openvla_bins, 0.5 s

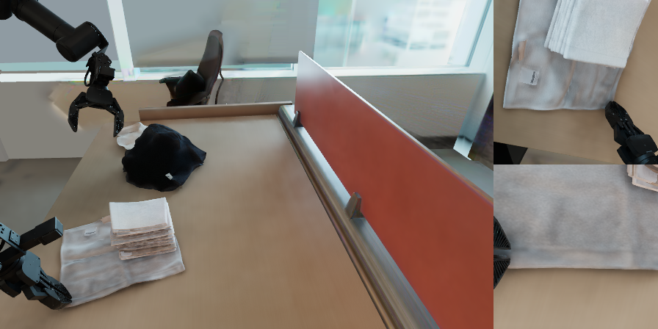R -429 323 762, 34 70 62, 43 47 -77, 9. L -462 -77 994, 3 98 -19, -82 -9 -56, 108. Camera 687, 0 -86 -51

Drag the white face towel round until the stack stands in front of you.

136 156 80 128 78 99 0 128 128 128 128 128 128 255
